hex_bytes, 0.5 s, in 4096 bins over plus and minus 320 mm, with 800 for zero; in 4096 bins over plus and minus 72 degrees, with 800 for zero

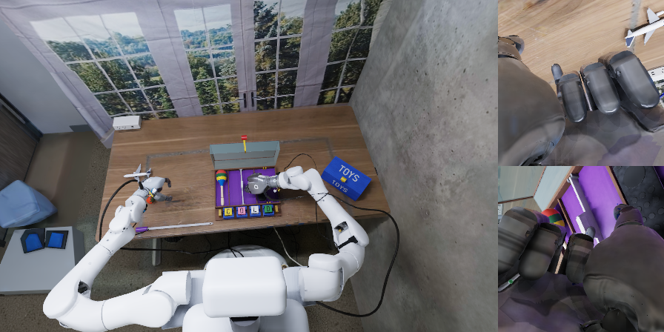R 29 1278 641, -11 76 64, 99 6 10, 36, tips -46 -145 242, -44 -190 242, -15 -141 140, 8 -146 132, 23 -149 128. L -371 1199 560, 13 99 6, -27 -3 96, 47, tips -66 134 233, -66 190 233, -27 144 136, -6 144 133, 13 147 129. Camera 1353, 0 86 51, 100 0 0

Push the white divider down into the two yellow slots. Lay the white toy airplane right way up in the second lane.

7F874A80A82F7F57FCB4980D7E87FA80B8217F98008008008008008008008008009F2A988F37F7A57894A348118247F88107D77FA800800800800800800800800800
